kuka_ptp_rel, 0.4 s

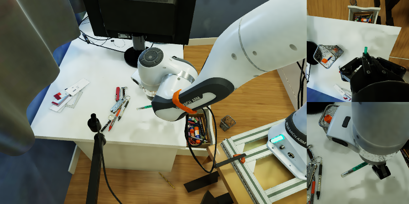R joints 104 33 -45 -127 18 149 -28, 314 443 113, 17 -14 -98, -96 22 -19, 10. Camera -115 606 800, 54 -18 -83, -32 -95 0

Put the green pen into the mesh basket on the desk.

PTP_REL {A1 -0.71, A2 1.43, A3 -2.23, A4 7.57, A5 -11.65, A6 -10.56, A7 -6.91}
GRIP(0.0)
